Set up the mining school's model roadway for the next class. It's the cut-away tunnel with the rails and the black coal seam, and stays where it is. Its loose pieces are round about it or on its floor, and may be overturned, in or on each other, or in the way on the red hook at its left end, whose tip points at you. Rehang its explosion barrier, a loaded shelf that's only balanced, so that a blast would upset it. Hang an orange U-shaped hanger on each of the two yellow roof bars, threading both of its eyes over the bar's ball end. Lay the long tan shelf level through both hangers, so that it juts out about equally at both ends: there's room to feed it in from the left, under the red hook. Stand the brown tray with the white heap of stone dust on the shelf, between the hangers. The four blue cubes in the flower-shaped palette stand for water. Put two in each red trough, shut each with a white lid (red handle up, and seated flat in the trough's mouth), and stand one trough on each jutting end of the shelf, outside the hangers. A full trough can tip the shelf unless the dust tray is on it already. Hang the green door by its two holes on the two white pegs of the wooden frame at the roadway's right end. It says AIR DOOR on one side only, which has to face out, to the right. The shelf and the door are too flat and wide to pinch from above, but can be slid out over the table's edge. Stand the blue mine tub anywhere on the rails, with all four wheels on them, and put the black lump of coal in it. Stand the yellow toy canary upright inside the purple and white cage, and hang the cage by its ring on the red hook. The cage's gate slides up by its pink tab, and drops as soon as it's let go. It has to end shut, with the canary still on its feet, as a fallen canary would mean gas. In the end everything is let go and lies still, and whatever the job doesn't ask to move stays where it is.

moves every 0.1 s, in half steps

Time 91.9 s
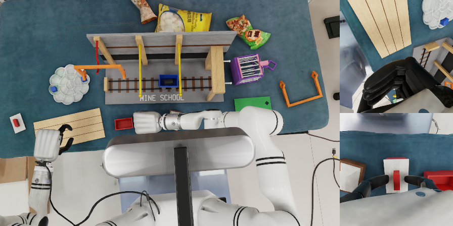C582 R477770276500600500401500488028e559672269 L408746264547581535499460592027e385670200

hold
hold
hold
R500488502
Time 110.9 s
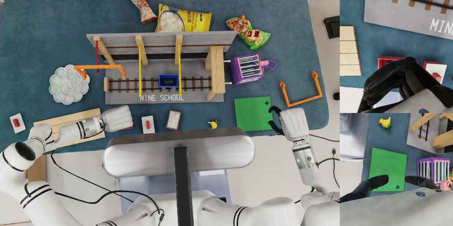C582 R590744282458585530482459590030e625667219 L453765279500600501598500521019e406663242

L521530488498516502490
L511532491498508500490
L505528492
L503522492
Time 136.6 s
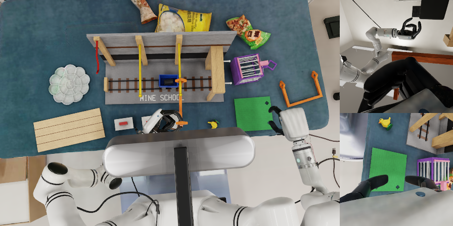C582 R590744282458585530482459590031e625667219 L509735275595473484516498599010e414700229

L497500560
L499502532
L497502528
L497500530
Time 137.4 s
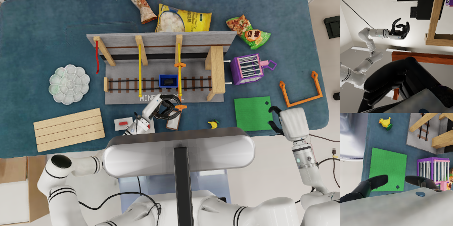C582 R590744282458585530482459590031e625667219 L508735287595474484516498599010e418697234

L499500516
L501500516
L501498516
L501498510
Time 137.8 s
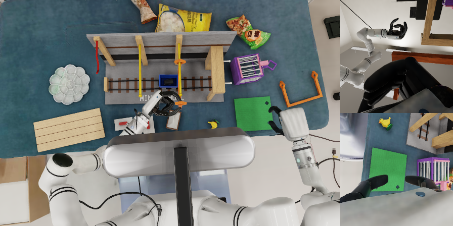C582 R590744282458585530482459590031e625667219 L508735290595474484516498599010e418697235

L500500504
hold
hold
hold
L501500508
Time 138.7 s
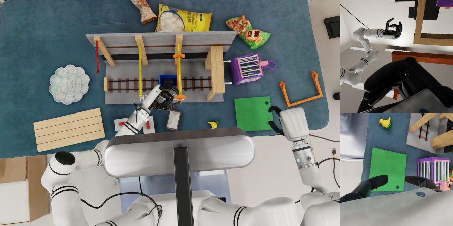C582 R590744282458585530482459590031e625667219 L508735296595474485515498599010e421696237

L500500518
L500500518
L503500516
L503500514
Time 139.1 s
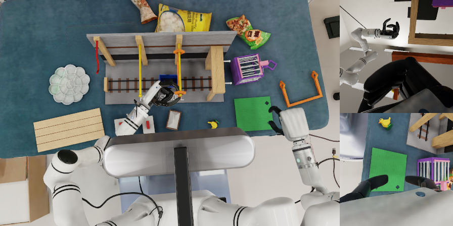C582 R590744282458585530482459590031e625667219 L507735299595474485515498599010e422696238

L501500508
L501502508
L501506508
L501508510
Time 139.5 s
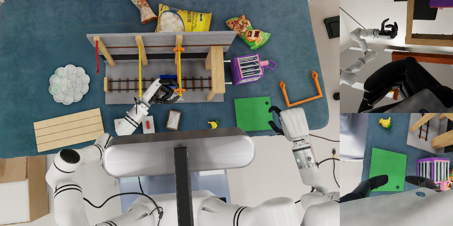C582 R590744282458585530482459590031e625667219 L507735302595473485515498599010e424696239

L502506504
L504502500
L502502498
hold
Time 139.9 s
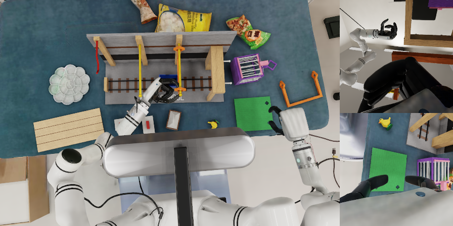C582 R590744282458585530482459590031e625667219 L507736302595474485515498599010e424697239

hold
L502500498500500500529
L502500498500500500529
L500500498500500500517
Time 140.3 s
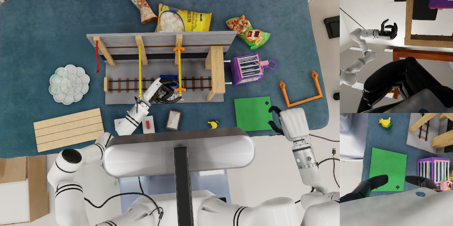C582 R590744282458585530482459590031e625667219 L508736302595474485515498599027e425697239

L498500500500500500505
hold
hold
hold
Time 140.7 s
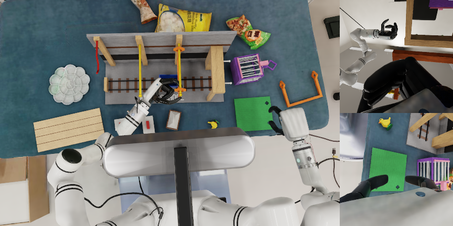C582 R590744282458585530482459590031e625667219 L508736302595474485515498599027e424697239

L490502503
L479504506
L461510512
L447514513
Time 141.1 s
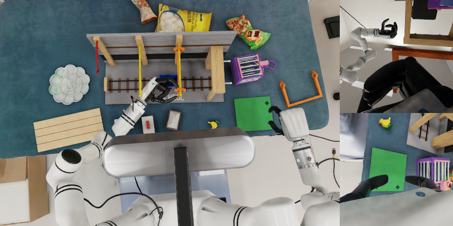C582 R590744282458585530482459590031e625667219 L502737303595473485515498599027e424697238

L455512510
L469508505
L486504503
L496502502
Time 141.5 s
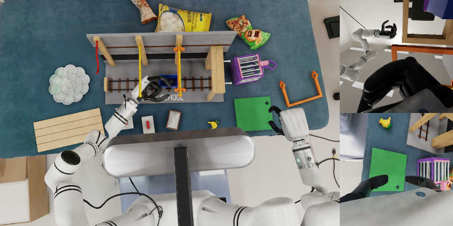C582 R590744282458585530482459590031e625668219 L497739305595474485515498599027e423697238

hold
hold
R508504505500506502500 L489500493501498506500
R515510509500510502500 L475502488503496510500
R532520521500522504500 L441502483506492521500
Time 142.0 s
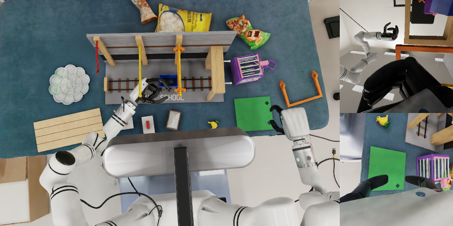C582 R593745284458585533488459590031e625669218 L494739302597481485514496599027e418694236

R545528530497532508500 L422504473509490529500
R557534537497538510500 L403504467509486535500
R564536542497542512500 L395504462510484539500
R566538542497546512500 L387504460512484539500
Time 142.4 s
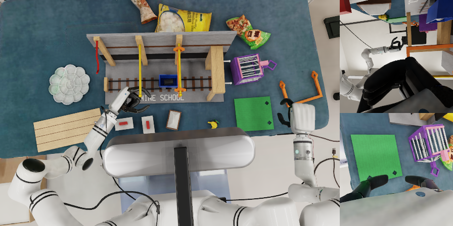C582 R605752292463583542516461591031e623676218 L476741294599509493508490599027e402684230

R568536542497546512500 L385504457514484541500
R566534544497544514500 L386504455512484541500
R568532544497544514500 L386504455512484541500
R568530544497544516500 L386506455514482543500
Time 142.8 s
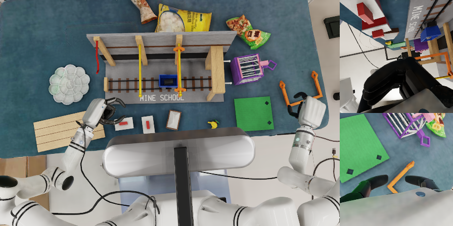C582 R619759300471581551548466581031e621683221 L453743284592540506502481598028e391675219

R570528545496542518500 L388504452514484541500
R570526543496542518500 L390504452512484541500
R573524541494542518500 L390506452514484543500
R573522539494542522500 L392504452514484541500
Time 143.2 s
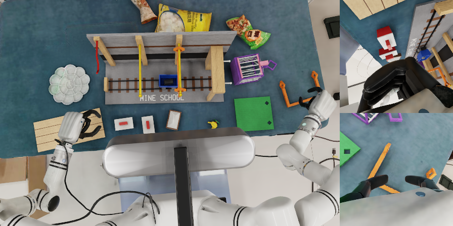C582 R635764309478580556574476563031e617686227 L431744275573565521499470595028e386670207

R575518539496542522500 L390506450514484541500
R573518535496540524500 L400506455512486539500
R569516534496538526500 L409506458511488535500
R554512527496530524500 L436502470508492525500
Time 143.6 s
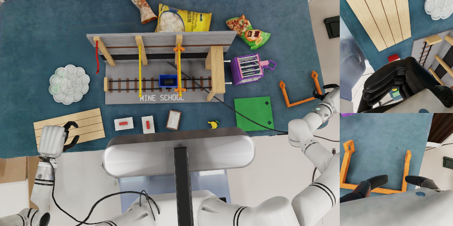C582 R651768315482579559591491540031e614686234 L412745266552579533500462592028e384669198

R538510522498524522500 L458502480505494516500
R518514518499516514500 L483500492503496508500
R504516520499510508500 L492500497
R491516513
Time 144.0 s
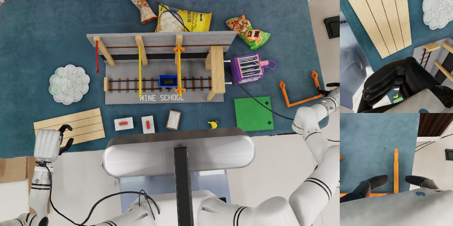C582 R655770318481578559595500531031e611687239 L408746264546581535500460592028e384669195

R493504507
hold
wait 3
R495518516
R491538529
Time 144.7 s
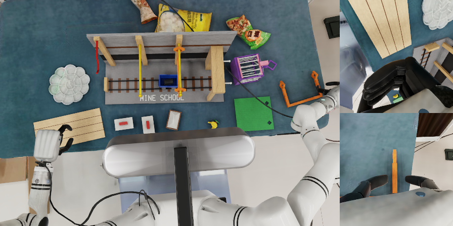C582 R655773320482578560596500530031e608689241 L408746264546581536500460592028e384669195

R481540530
R484530523
R493514511
R496504504
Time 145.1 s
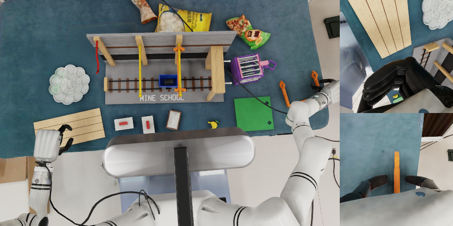C582 R653778324481578559595500530031e601695245 L408746264546581536500460592028e384669195

R498500502502498500467
R500500500502498500467
R502500496498500498495
R504500496498500498495
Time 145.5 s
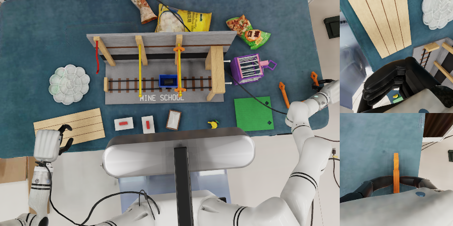C582 R653778324481578559595500531009e601695244 L408746264546581536500460592028e384669195

R502498500500500500495
R500482502
R500466500
R508446497
